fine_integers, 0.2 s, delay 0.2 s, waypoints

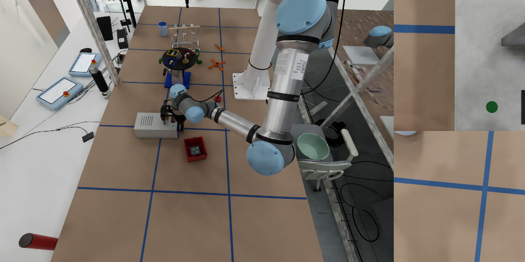R 506 -773 196, -4 2 -100, 10 -100 -3, 87. L 474 457 82, 0 0 -100, 1 -100 0, 28. Camera 377 1107 1048, 1 -55 -83, -100 -3 1
50600,-77252,19633,-31127,-1496,643,8709,47398,45686,8198,-31403,-172,-42,2804

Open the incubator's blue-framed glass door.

50601,-77248,19634,-31126,-1496,643,8703,47398,45686,7598,-31405,-170,-39,2795
